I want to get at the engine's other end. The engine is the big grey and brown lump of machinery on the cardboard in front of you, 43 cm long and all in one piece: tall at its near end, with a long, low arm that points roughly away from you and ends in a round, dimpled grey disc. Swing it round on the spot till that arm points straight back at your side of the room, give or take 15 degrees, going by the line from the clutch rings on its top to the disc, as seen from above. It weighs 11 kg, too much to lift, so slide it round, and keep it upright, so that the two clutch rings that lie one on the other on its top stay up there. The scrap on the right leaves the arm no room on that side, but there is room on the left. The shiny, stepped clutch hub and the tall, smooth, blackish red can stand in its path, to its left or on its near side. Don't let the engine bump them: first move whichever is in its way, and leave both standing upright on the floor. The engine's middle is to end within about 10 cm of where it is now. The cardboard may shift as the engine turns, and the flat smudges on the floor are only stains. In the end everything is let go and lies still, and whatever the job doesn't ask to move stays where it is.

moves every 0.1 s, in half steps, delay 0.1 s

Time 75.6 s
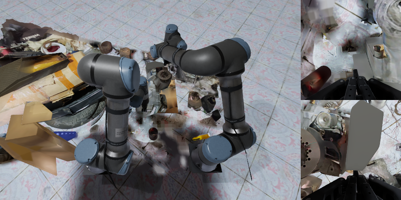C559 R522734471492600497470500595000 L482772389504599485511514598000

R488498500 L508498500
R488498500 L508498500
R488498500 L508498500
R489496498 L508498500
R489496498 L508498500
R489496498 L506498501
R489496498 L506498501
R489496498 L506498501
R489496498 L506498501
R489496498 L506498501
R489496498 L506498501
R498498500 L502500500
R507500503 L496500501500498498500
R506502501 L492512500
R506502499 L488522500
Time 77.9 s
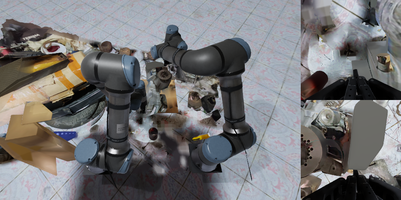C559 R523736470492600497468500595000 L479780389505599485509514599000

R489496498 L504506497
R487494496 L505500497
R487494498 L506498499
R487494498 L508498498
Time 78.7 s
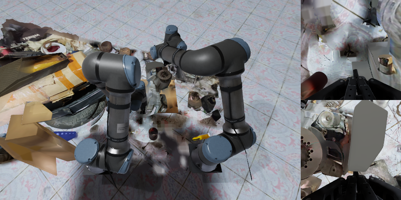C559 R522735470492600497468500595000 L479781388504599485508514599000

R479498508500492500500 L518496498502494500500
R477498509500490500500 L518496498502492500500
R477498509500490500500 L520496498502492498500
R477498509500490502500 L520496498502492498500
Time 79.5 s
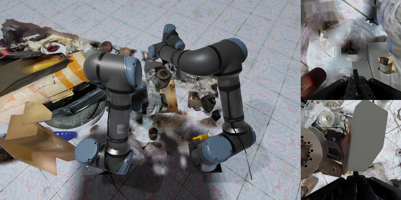C559 R519735472493600496461500592000 L481781388505599486502514599000

R475498507500490500500 L522494500502492498500
R477498507500490500500 L522494500502492498500
R477498507500490500500 L522494500502492498500
R477500507500490500500 L522494500502492498500
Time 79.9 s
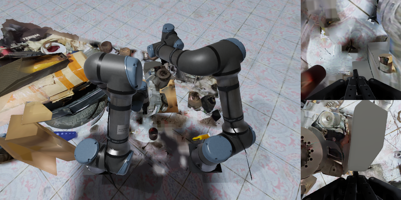C559 R517735473493600496458500591000 L483781387505599486498514599000

R477500507500490502500 L525494501502492498500
R477500507500490502500 L523494502502492498500
R476500505498490502500 L523494502502492498500
R475498505498492500500 L523494502502494498500
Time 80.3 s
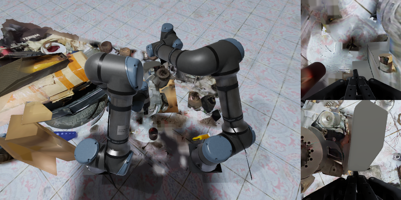C559 R516735474493600496455500589000 L484781387505599487495514599000

R475498505498492500500 L521494502502494498500
R475498505498492500500 L521494502502494498500
R475498505500490500500 L521494502502492498500
R475500505500490502500 L521494502502492498500
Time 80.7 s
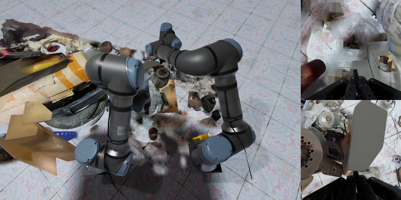C559 R514735475493600496453501588000 L486780387506599487492513599000

R475500505500490502500 L521494504502492498500
R475500505500490502500 L521494504502492498500
R474500503500490500500 L521494504502492498500
R474500503498490500500 L521494504502492498500
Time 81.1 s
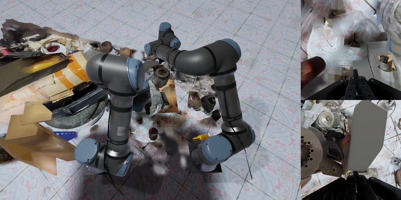C559 R513735476493600496450500586000 L487780387506599487489513598000

R472500504498490500500 L521494504502492498500
R474500503498490500500 L521494504502492498500
R474500503500490500500 L521494504502492498500
R476500501500492502500 L519494504502492498500
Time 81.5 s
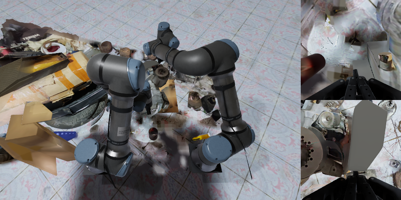C559 R511735477493600495446501584000 L489780387507599488485513598000

R478500500500492502500 L519494504502492498500
R478500500500492502500 L517494505502494498500
R478500500498492500500 L517494505502494498500
R478500500498494500500 L517494505
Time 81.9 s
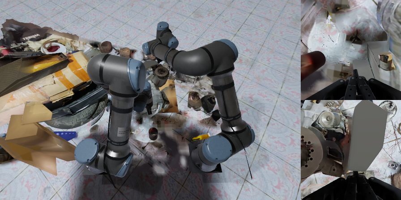C559 R509735477493600495444500583000 L490780387507599488482513597000

R480500500 L515494505
R480500500498494500500 L515494505502496498500
R482500500 L515494505
R482500500500494502500 L515496505502496498500
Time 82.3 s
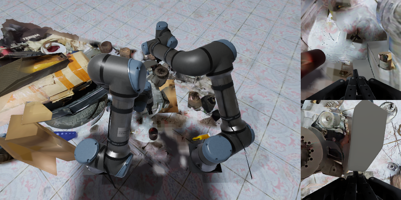C559 R508735478494600495442501582000 L491779387507599488480513597000

R482498500 L515496505
R482498500500494502500 L515496505502496498500
R480498500 L515494505
R480498500500494500500 L515494505502496498500
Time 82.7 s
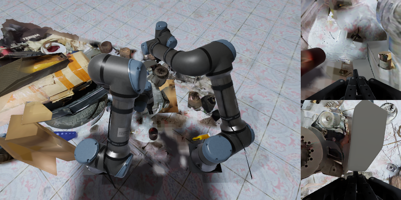C559 R507735478494600495441500581000 L492779387508599488479513597000

R479498498 L515496505502496498500
R481500498498494500500 L515496505502494500500
R483500497 L513496505
R485500497 L511496504
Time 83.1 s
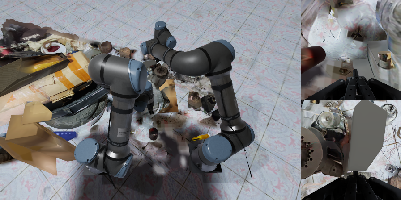C559 R506735478494600495439500579000 L493779387508599488477513596000

R487500496 L509496504
R487500496 L507496505
R487498496 L507496505
R489498496 L507496505
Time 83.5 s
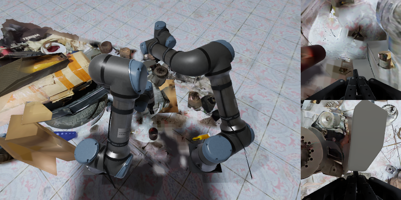C559 R506735478494600494438501579000 L494779387508599489475513596000

R489498496 L507496505
R489498496 L507496505
R489498496 L507496505
R489498496 L507496505
R489498496 L507496505
R489498496 L507496505
R489498496 L507496505
R489498496 L507496505
R485498497500496502500 L509496504
R482498500500494502500 L511496506502496498500
R478498500500492502500 L516496507502494498500
R474498501500490502500 L520494506502492498500
R472498502500490502500 L522494508502490498500
R470500502498488500500 L524494507502490498500
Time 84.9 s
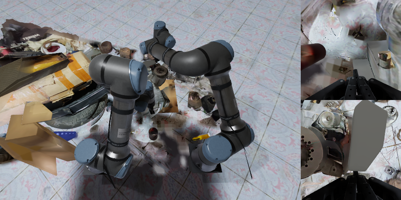C559 R505735479494600495437500577000 L494779387508599489473513596000

R469500500498488500500 L524494507502490498500
R469500500498488500500 L526494507502490498500
R469500500498488500500 L526494509502490498500
R469500500500488500500 L526494509500488498500
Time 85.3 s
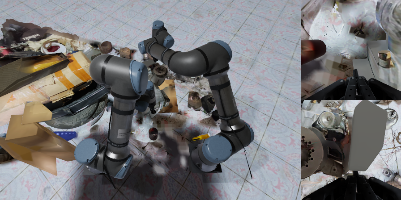C559 R502735480494600494433500574000 L496778388508599489469513594000

R469500500500488500500 L526494509500488498500
R469500500500486500500 L526494509502488498500
R469500500498486500500 L524494509502488498500
R469500500498486500500 L524494509502490498500
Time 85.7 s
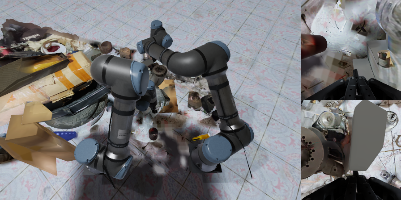C559 R500735480494600494430500571000 L499778388509599489465513593000

R469500498498488500500 L525494511502490498500
R469500498498488500500 L525494511502490498500
R469500498500488500500 L525494511502488498500
R469500498500488500500 L525494511502488500500
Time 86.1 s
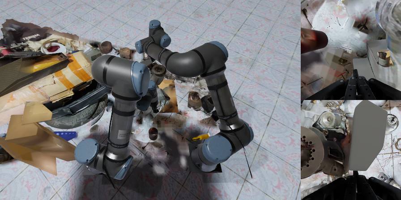C559 R497735481495600494426501568000 L501778389510599490460513591000

R469502498500488500500 L525494511502488500500
R469502498498488500500 L525494511502488500500
R469502496498488500500 L523494512502490500500
R469500496498486500500 L523494512502490498500
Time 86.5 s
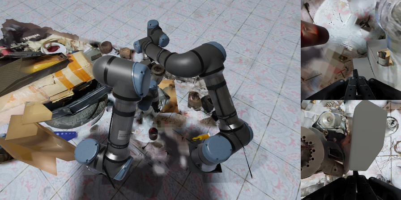C559 R495735481495600494423500564000 L503777390510599490456513589000

R469500496498486502500 L523494512502490498500
R469500496498486502500 L523492512502490498500
R469500496498488502500 L523492512502488498500
R468500494498488500500 L523492514502488498500
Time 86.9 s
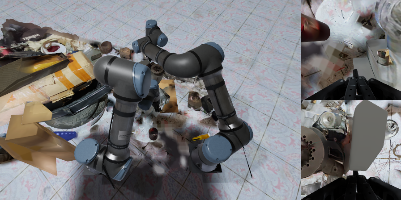C559 R492735481495600493420500560000 L505777390510599491452513587000

R468500494500488500500 L523492514502488498500
R468500494500488500500 L523494514502488498500
R470500494500488500500 L523494514502490498500
R470502494498488500500 L523494514502490500500
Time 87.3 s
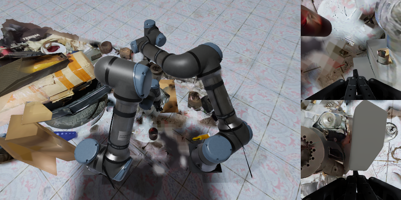C559 R490735481495600493418500557000 L507777391511599491448513584000

R470502494498488500500 L523494514502490500500
R470502494498486500500 L523494514502488500500
R470502494498486500500 L521494514502488500500
R470502492498486500500 L521492514502488498500
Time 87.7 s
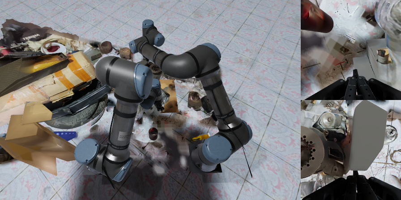C559 R487735481496600493415500553000 L509776392511599492444513582000

R470502492498488500500 L522492516502488498500
R470500492500488500500 L522492516502490498500
R470500492500488500500 L522492516502490498500
R470500492500488500500 L522492516502490498500
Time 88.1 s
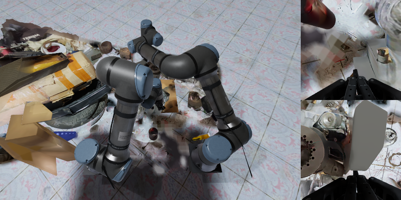C559 R485735481496600493412500548000 L510776393511599492440513579000

R470502492498488500500 L522494516502488500500
R470502492498488500500 L522494516502488500500
R476502491498490500500 L519494514502492500500
R476502491498490500500 L517494513502492500500
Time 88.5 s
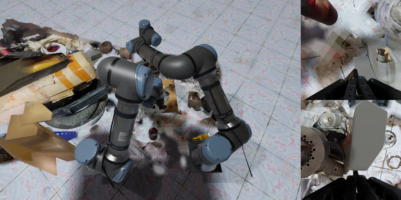C559 R482735481496600493410500544000 L512775395512599493436513576000

R478500490498490500500 L515494513502492498500
R478500492498492500500 L515494511502494498500
R478500492498492500500 L515494513502494498500
R478500492500492500500 L515494513502494498500
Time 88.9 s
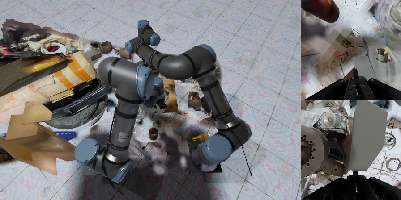C559 R480735481497600492409500541000 L513775395512599493434513574000

R480502492500492500500 L515494511502494500500
R480502492500494500500 L513494512502494500500
R482502491500494500500 L513494512502494500500
R482502491 L510494510
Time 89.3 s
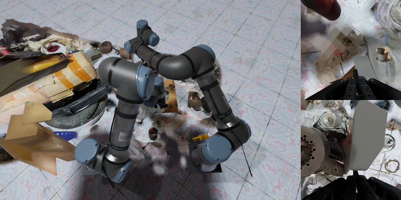C559 R479735480497600492408500539000 L514775396512599493432513572000

R482502491498494500500 L511494512
R484502493498494500500 L510494510504496497500
R484500493498494500500 L510496510
R486500493 L510496510
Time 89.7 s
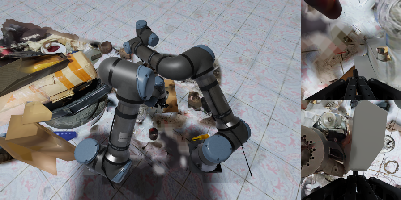C559 R478735480497600492407500537000 L515775397512599494431513571000

R488500492 L510496510502496498500
R486500493498496500500 L510496510
R486500493 L510496510502496500500
R486500493498494500500 L510496510502496500500
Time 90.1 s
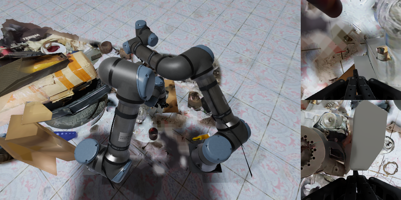C559 R477735480497600492407500536000 L516775397512599494430513570000

R486500493 L510496510502494500500
R487500495 L508496509
R489500494 L508496509
R491500494 L505496507
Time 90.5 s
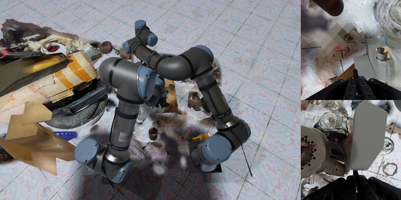C559 R476735480497600492406500534000 L516774398512599494428513569000

R491502494 L505496507
R491502494 L503496505
R491502496 L503496505
R493502495 L503496505
R493502495 L503496505
R493500495 L503496505
R493500495 L503496505
R493500493 L503496505
R493500495 L503496505
R493500495 L503496505
R493500495 L503496505
R489500494500494500500 L505496507502496500500
R484500493500490500500 L508496511502492500500
R480500492500486500500 L511494512502490500500
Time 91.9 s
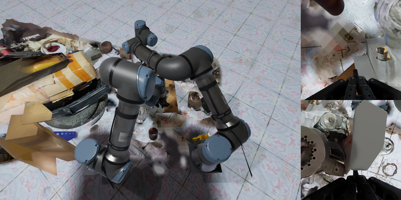C559 R476735480497600492406500533000 L517774398512599495428513568000

R475500489500486500500 L513494516502488500500
R473502487500486500500 L516494517502488498500
R473502487498486500500 L516494519502486498500
R471502487498486500500 L518494521502486498500
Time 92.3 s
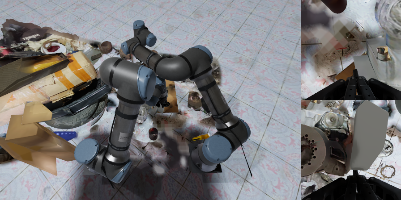C559 R474735479498600492404500528000 L517774399512599495424513564000

R471502486498486498500 L519494523502486498500
R500500500500500500500 L500500500500500500500
R500500500500500500500
R515500505
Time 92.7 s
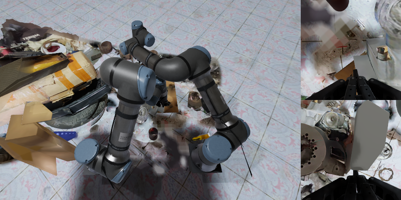C559 R472735478498600492403500524000 L518774400513599495423513562000

R513500505
R511498506
R507496503
R502494502
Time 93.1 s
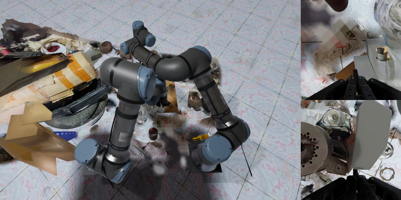C559 R473735479498600491403500525000 L518774399513599495424513563000

R500494502
R500494500
R500496500
hold
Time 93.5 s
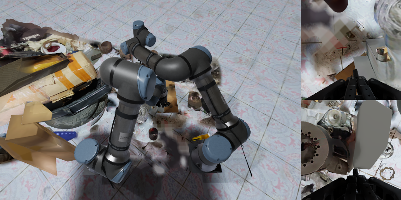C559 R474735479498600492403500525000 L518774399513599495424513563000

hold
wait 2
R488504502 L497500505502498500500
R476506505 L491500506
R465508507 L487502509502494498500
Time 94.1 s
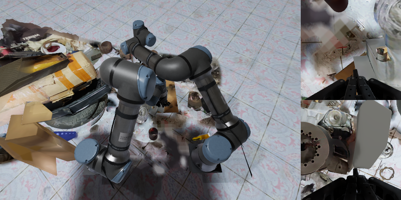C559 R474735479498600492403500525000 L518774399513599495423513563000

R468510502 L489502506
R475510499 L493502505
R483508495 L499500506
R488508492 L501498506
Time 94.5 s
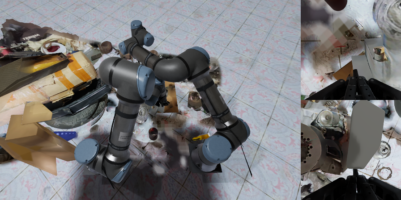C559 R470735480498600492403500525000 L517774400513599497422513562000

R490506492 L504496507
R490506492 L504492509
R490506492498498498500 L506492511
R486506491 L509490515502498500500
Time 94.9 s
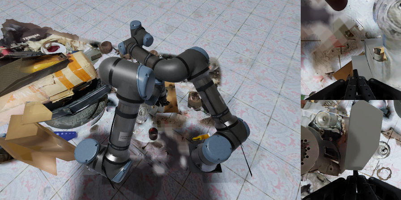C559 R469735479498600492403500525000 L517774401513599496422513561000

R484506489498494498500 L511490516
R481506487498492500500 L511492516502494500500
R479506488498490500500 L512492518502492500500
R479506486498490500500 L514494518502492500500
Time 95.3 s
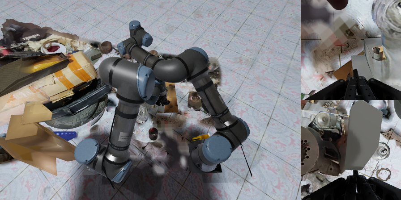C559 R468735479498600492403500523000 L517773402513599496421513560000

R477506486498490500500 L514494518502490500500
R476506484498490500500 L514496518502490500500
R476506484498488500500 L513496516502490500500
R476506484498488498500 L511496516502490500500
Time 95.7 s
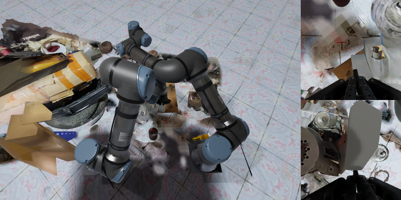C559 R466735478498600492402500520000 L519772403514599497419513557000

R476506484498488498500 L511496516502490500500
R476506484500488498500 L511498516502490500500
R476506484500488500500 L512498518500490500500
R476508484498488500500 L512498518500490500500
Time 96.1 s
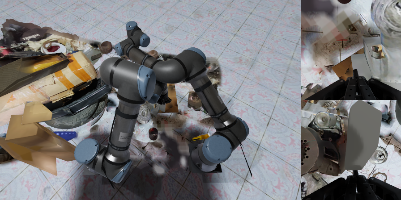C559 R464735477499600492401500515000 L520772405514599498416513553000

R476506484498488500500 L512498518500490500500
R478506484498490500500 L511498516502490500500
R483506485498492500500 L509498515502492500500
R483506487498492500500 L509498515502492500500
